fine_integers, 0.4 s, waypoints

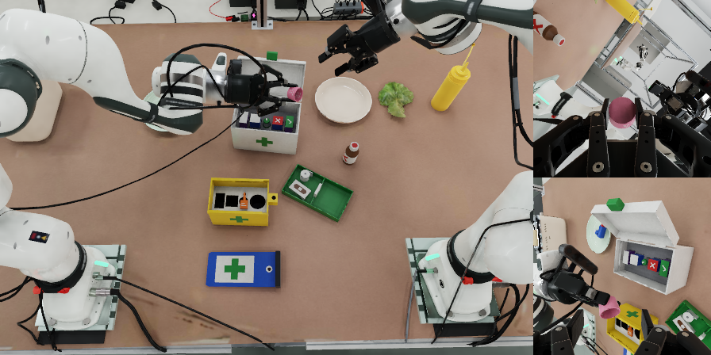R 425 -166 362, -1 71 -70, -1 -70 -71, 66. L 397 -75 293, -2 -99 -12, 62 -11 78, 35. Camera -231 7 1070, 44 -1 -90, -3 -100 0
42456,-16572,36171,-23529,108,225,6616,39699,-7499,29322,16275,5491,-5186,3512

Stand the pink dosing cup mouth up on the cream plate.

40945,-14579,35743,-22880,104,1,6637,40923,-8183,30273,14188,10223,-9493,9
